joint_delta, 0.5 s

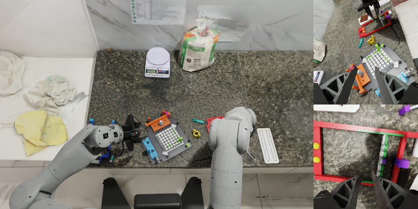R joints 28 -87 -117 -85 -111 36 -20, 422 -362 63, 2 3 -100, -96 -30 -2, 21. L joints 49 -32 -49 -122 -20 31 -50, 404 30 241, 32 -70 -64, -90 -1 -44, 35. Camera 8 12 1236, 47 -2 -88, -2 -100 2

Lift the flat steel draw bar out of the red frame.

R508571485505659423401499 L429457563561623317429501
